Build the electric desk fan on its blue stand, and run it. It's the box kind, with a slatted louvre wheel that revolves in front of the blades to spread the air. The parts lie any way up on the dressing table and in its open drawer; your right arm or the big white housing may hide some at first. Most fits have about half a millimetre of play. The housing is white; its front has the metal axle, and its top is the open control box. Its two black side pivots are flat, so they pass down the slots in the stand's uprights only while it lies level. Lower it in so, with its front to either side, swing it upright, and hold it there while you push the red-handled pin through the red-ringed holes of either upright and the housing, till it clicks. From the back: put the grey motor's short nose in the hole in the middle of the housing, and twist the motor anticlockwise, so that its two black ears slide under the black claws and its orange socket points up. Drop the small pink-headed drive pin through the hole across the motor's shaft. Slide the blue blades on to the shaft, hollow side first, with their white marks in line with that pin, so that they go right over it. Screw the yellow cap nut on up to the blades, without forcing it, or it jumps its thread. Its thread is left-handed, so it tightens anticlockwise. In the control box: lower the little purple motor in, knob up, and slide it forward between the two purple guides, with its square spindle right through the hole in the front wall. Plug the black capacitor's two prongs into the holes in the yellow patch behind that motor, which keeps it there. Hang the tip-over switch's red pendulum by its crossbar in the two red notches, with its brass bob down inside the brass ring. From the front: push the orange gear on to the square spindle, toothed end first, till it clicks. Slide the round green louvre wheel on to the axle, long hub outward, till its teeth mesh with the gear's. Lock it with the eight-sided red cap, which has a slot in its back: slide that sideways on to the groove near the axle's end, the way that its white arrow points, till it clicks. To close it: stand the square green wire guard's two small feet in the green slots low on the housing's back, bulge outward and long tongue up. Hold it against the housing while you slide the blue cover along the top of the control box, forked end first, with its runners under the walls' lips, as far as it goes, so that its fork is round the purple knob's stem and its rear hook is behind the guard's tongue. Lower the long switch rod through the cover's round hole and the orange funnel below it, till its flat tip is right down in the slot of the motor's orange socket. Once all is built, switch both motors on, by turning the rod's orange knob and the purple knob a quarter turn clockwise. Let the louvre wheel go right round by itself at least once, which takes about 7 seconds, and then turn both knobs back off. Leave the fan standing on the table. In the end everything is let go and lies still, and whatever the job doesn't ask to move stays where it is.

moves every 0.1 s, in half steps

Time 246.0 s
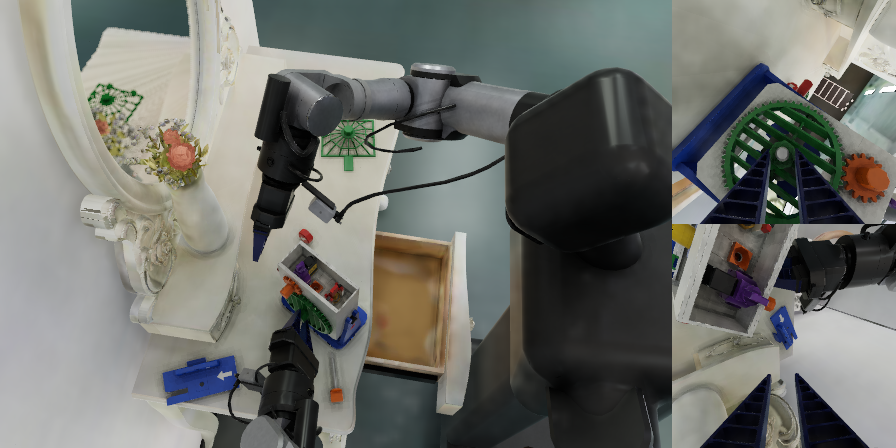C560 R461721357477581446491443419026e537689421 L478760346502541591455419537025e509687249

R507498517500500500529 L502500502500500500516
R515496532500500500529 L502500502500500500516
R522496549500502500516 L501492484500500500513
R527496556 L496484462
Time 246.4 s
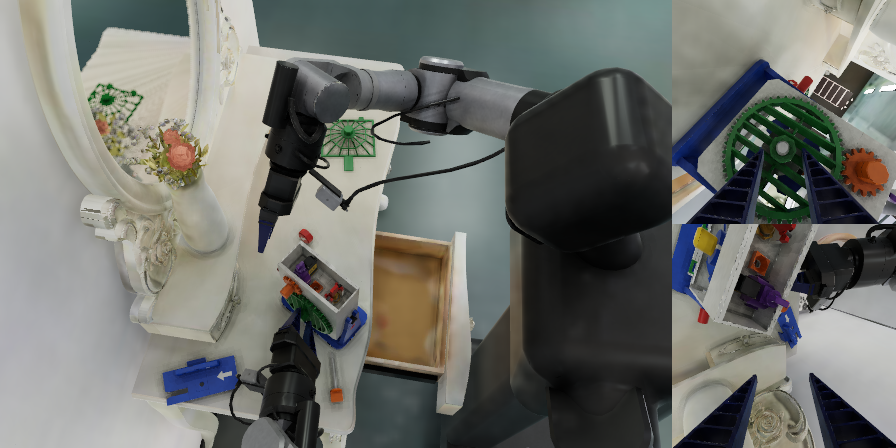C560 R464720365477581446491442419054e541689425 L479759345502541591455419537040e509686247

R530500560 L497476446501496504500
R530502560 L505470442503496506500
R528514558505490507500 L509468440507494505500
R525526555512480514500 L509466442507492507500
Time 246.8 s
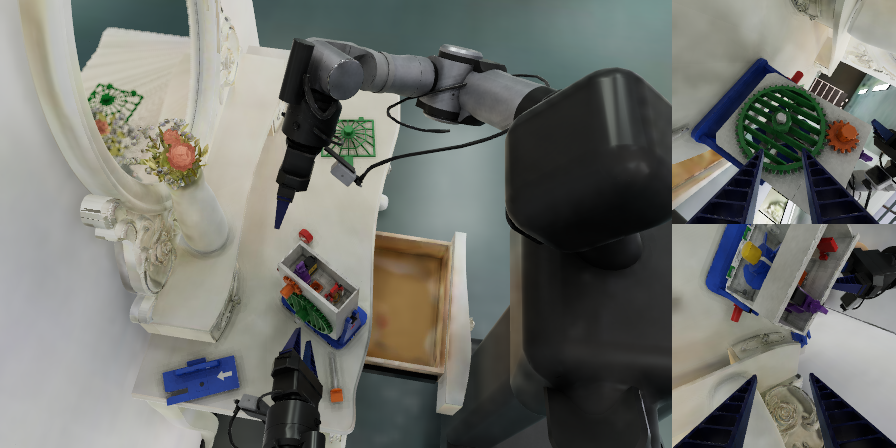C560 R470722377477581447498445417054e549689431 L480753332498538593457416533040e513681235

R524536549515476516500 L511466442507490507500
R521542545515474516500 L509466442507490509500
R521548541515476516500 L509468440507492509500
R518552538515476518500 L509466442509492509500
